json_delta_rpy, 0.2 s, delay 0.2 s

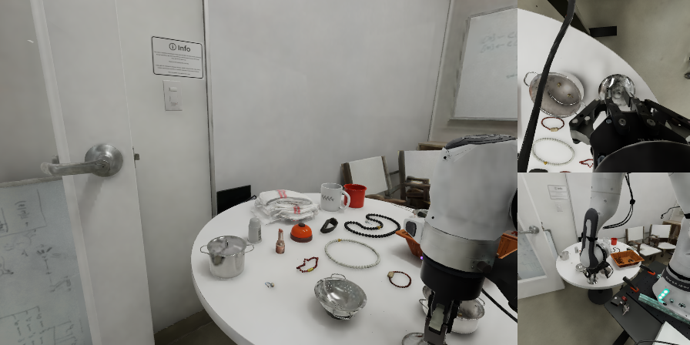R 423 187 23, 0 0 -100, 7 100 0, 30. Camera 430 639 403, 61 -75 -25, -78 -63 1

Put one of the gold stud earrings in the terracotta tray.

{"arm": {"position": {"x": -1.5, "y": -8.6, "z": 26.7}, "rotation": {"roll": 0.1, "pitch": -0.2, "yaw": 2.8}, "grip": 0.36}}
